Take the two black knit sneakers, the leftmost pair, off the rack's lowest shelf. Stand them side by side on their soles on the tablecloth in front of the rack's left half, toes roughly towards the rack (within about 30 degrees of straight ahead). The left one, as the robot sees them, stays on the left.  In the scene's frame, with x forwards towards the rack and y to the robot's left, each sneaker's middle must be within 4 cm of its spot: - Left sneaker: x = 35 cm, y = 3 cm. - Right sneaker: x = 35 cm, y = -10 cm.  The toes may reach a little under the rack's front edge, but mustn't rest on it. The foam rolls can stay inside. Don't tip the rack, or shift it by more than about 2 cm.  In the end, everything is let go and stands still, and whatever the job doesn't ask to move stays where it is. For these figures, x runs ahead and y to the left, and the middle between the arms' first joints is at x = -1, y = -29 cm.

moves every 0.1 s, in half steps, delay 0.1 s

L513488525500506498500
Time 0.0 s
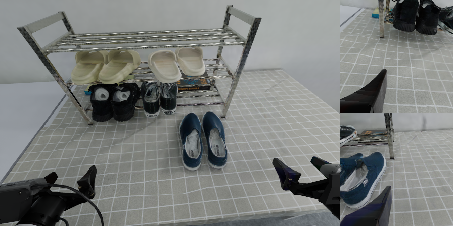C545 R584595295495535594600500505100 L436597287491539592599492513100

L526474549502514494500
L535458566506518492500
L537450578510516490485
L534450584510512492485
L530454587508510492493
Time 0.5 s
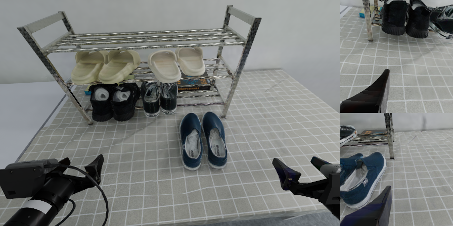C545 R584595295495535594600500505100 L441593298501540592599488504085

L528462589506504494500
L526470591506500496500
L522476593
L516484593504492504500
L514492593502492506500
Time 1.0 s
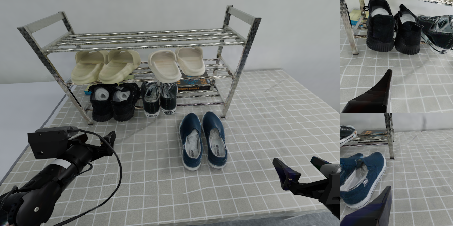C545 R584595295495535594600500505100 L447590316505540592599486501085

L514496585500494508500
L509496562500494506500
L510500552500496506500
L508504546500496508500
L506506542500496508500
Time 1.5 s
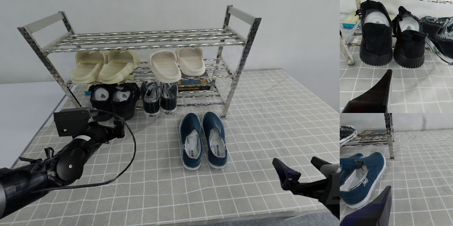C545 R584595295495535594600500505100 L449592329499543590600493504085

L506504538500496508500
L505502532500496506500
L505500528500498506500
L503500524
L505500522502498504500
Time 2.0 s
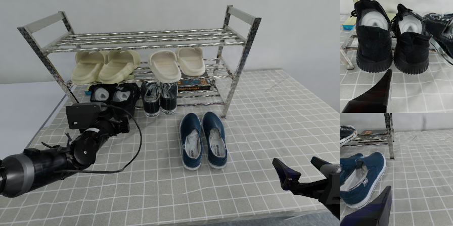C545 R584595295495535594600500505100 L450594334496545589600498505085

L505500524502498504500
L505498522
L503496516
L501494512
L502492508
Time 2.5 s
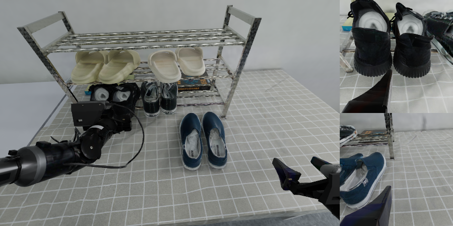C545 R584595295495535594600500505100 L450595336495545589600500506085

L502492508
L502494508
L502494508
L502492508
L502492508
L502492508
L502492508
L502494508
L502494506
L502496506
L502496504
L502496504
L502496504
L502496504
L502496504
L500496504
L500498504
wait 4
L497508530492500500500
L491516558484504499500
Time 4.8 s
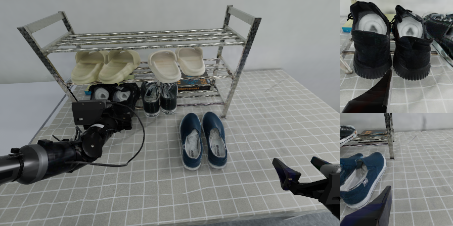C545 R584595295495535594600500505100 L450595340495546589600499506085

L494520556482506499500
L498524556486506501500
L499526558490504502500
L499520558494502500500
L500516550
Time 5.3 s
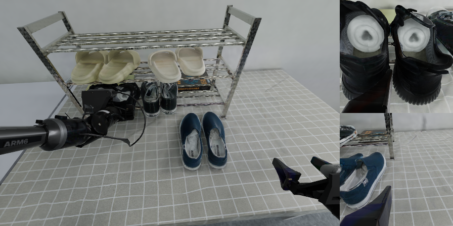C545 R584595295495535594600500505100 L449598352496551586600501505085

L501510534
L501506524
L499504512498502500464
L498504504498502500464
L500502500498502500475
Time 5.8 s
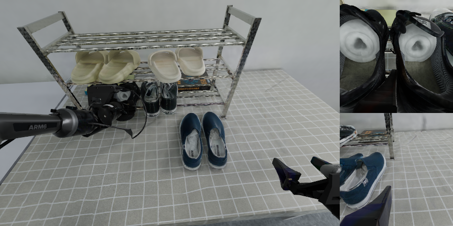C545 R584595295495535594600500505100 L449599357496552586600500504075

L500502498498502500475
L500504498498502500475
L501488486502502500490
L501474474508502500490
L502476446506500500490
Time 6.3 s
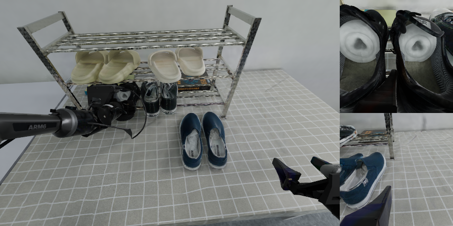C545 R584595295495535594600500505100 L449599355496552585600500504075

L501476426508500500490
L503476442508500500490
L499468440510498500490
L499462434512498501490
L497460432514498501490
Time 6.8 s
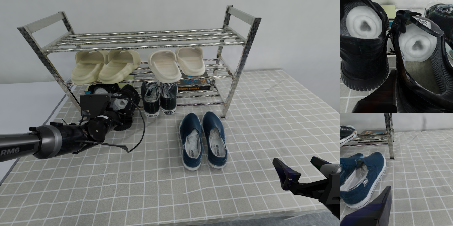C545 R584595295495535594600500505100 L450599341497553585600500503075

L499458430514498501490
L503460428516500501490
L505462424514500501490
L507472424512500501490
L511478424510500502490
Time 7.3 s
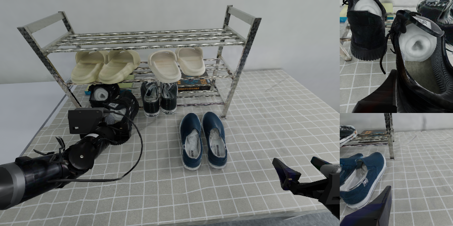C545 R584595295495535594600500505100 L453596323500551586600499500075

L511482424508500502490
L509502430506500502490
L507522436
L502528450506496500490
L499538470506496498490
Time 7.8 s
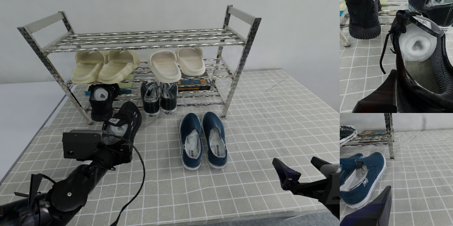C545 R584595295495535594600500505100 L457602308501551586600501499075

L497546488504496498490
L498542496
L504532504506502498490
L506524510506502498490
L503518512508502498490
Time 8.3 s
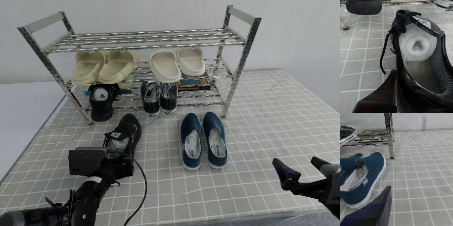C545 R584595295495535594600500505100 L457613306499554584600501500075

L502512510508500498490
L498506510508500498490
L497502512508500498490
L497500512506500498490
L497502512506500500490
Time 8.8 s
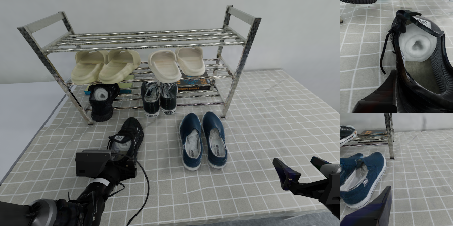C545 R584595295495535594600500505100 L457617308499554584600501500075

L498506510
L498506506
L498504502
hold
hold
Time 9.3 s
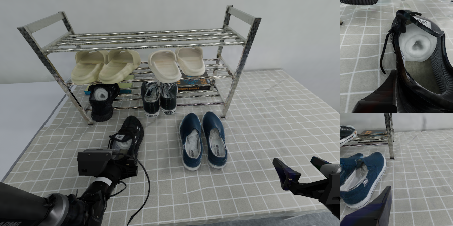C545 R584595295495535594600500505100 L457618309499552585600500501075

hold
hold
L498500498500502500525
L498500498500502500525
L498500498498500500518
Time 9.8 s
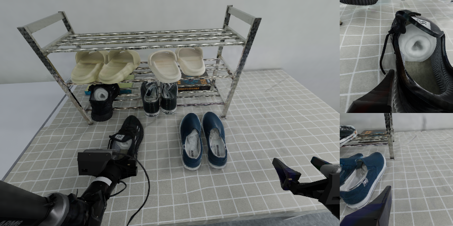C545 R584595295495535594600500505100 L457618309500552586600501500096

L496502496
L496504496
L498504496
L498504496
L501476480498502500500
L501450466500504500500
L497426472504508500500
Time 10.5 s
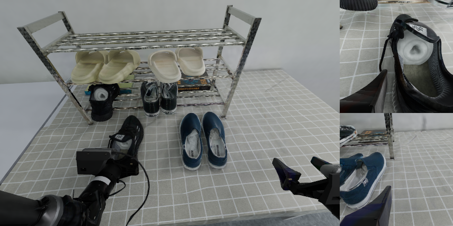C545 R584595295495535594600500505100 L457610308501548587600500498098

L491420486508510500500
L477416511512510501500
L466410535516508499500
L456432546514504499500
L456454550510504500500
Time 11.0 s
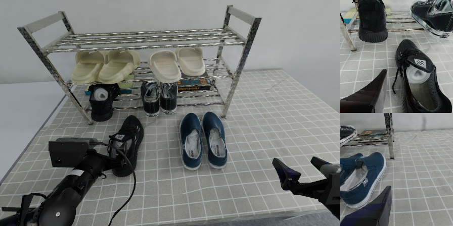C545 R584595295495535594600500505100 L448594313502539592600500498098

L458470548
L458484556500498498500
L457496560494492500500
L457500560494490500500
L466498545496490498500
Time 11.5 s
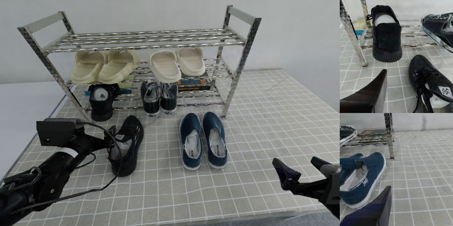C545 R584595295495535594600500505100 L439592323498540592600501501098

L472494539498490498500
L476496537496490498500
L476496535496490498500
L479498529494490498500
L481500523494492498500
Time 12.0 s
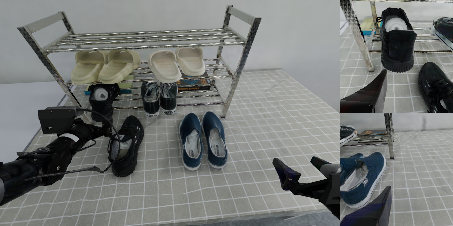C545 R584595295495535594600500505100 L435592331494541591600500506098

L483502519494492498500
L485502515494492498500
L487502515494492500500
L487502515494494498500
L489502514494494498500
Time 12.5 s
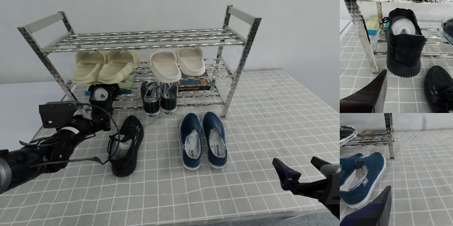C545 R584595295495535594600500505100 L432592334490543590599501511098

L494502508
L498502504
hold
hold
hold
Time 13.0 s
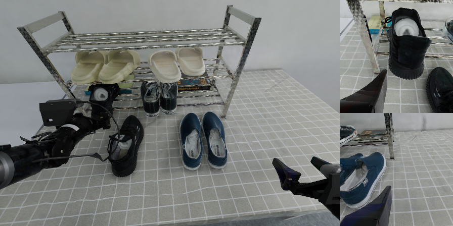C545 R584595295495535594600500505100 L431592335489544589599500512098

hold
hold
hold
hold
hold
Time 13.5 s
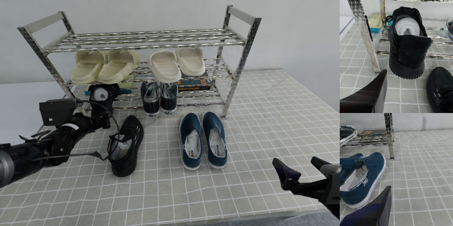C545 R584595295495535594600500505100 L431592335488545588599500513098

hold
L491514524496504500500
L480528549490508500500
L475536565486512499500
L484528547488510499500
L490520550492506500500
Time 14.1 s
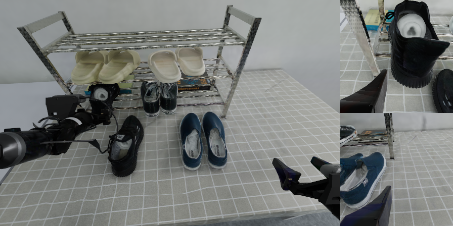C545 R584595295495535594600500505100 L428597344493551586600500508098

L493518558
L493512560
L496510552
L496504536
L499502526
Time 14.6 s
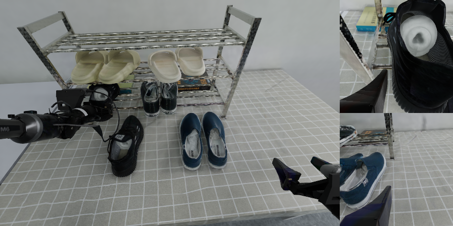C545 R584595295495535594600500505100 L426600355493552585600500508098

L501500512500500500460
L504500504500502498460
L504500500500502498466
L502500500500500498474
L502498500500500500474
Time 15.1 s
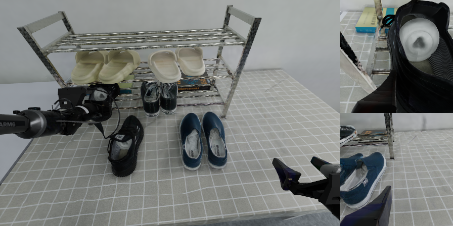C545 R584595295495535594600500505100 L426600356493552585600500508076

L504500500500502500474
L505484488504500500490
L505470476510500500490
L506472448510502500490
L509472428510502500490
L508472444510502500490
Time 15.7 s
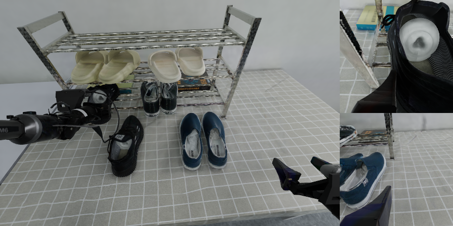C545 R584595295495535594600500505100 L427600349493553584600500508076

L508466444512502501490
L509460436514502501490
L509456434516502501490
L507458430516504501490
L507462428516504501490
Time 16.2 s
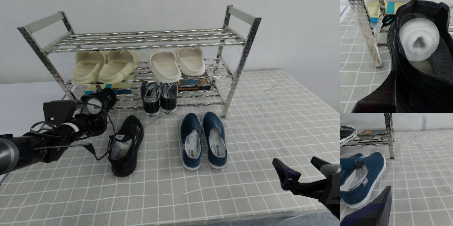C545 R584595295495535594600500505100 L427598334492553585600500509076

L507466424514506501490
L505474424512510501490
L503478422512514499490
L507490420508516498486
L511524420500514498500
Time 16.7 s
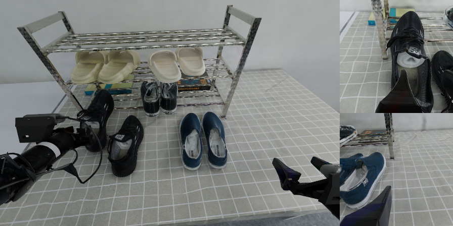C545 R584595295495535594600500505100 L425593318495546588600501505050

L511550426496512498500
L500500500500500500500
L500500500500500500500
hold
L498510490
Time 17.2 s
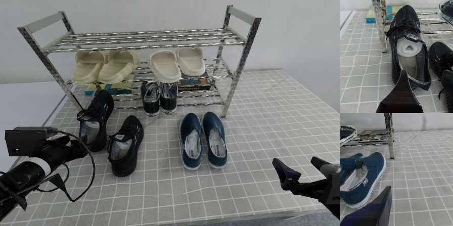C545 R584595295495535594600500505100 L424596313495547588600502504050

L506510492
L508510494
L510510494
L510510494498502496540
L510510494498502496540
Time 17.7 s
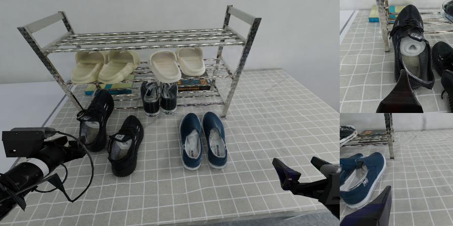C545 R584595295495535594600500505100 L424596313495547588600502504074

L508510494498502496534
L508510494498502496515
L510510494498502496505
L510510494
L510510494
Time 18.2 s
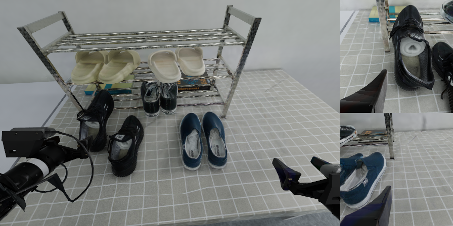C545 R584595295495535594600500505100 L424596313496547588600502504098

L508510492
L508532510506508494500
L509554528514514493500
L508564538518516497500
L502558542520510499500
L502552540514504501500
L504548536510502500500
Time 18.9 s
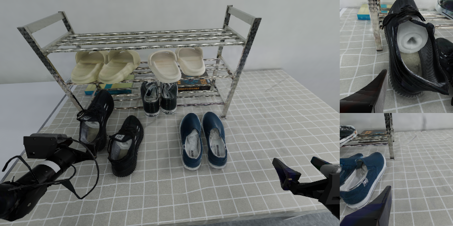C545 R584595295495535594600500505100 L424609320505541591600497496098

L505538528
L503528524
L503512516504500502460
L504500508504500500460
L504494502504500500466
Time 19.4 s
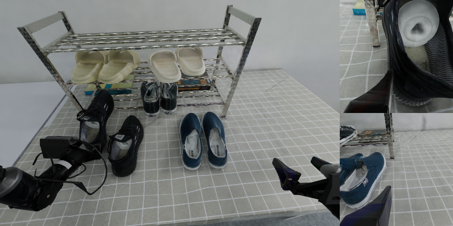C545 R584595295495535594600500505100 L425616324505540591600498496069

L506494500504502500481
L506494500504502500481
L506494500504502500481
L506474492508500498490
L507452482512498499490
L514454453508496498490
L517462431504494498490
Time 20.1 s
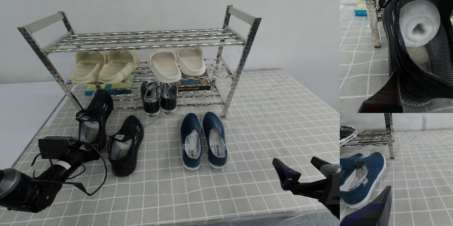C545 R584595295495535594600500505100 L425613321502540592600498498069

L518476445
L521482441496496500490
L519480439494496500490
L517484443494496500490
L520492453484498497490
